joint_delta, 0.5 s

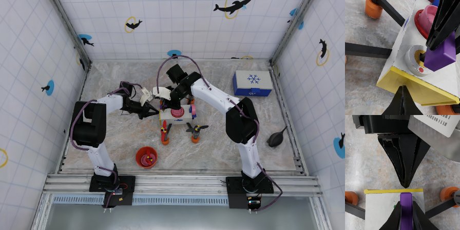R joints 40 122 107 -51 -28 -46, 333 79 137, -2 58 -81, 100 4 0, 10. L joints -9 105 59 -27 57 39, 331 117 86, 5 -85 -52, -84 -32 44, 0. Camera -172 14 950, 49 2 -87, 1 -100 -2

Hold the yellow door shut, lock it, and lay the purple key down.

R499502495508499501490 L497519513511507502501
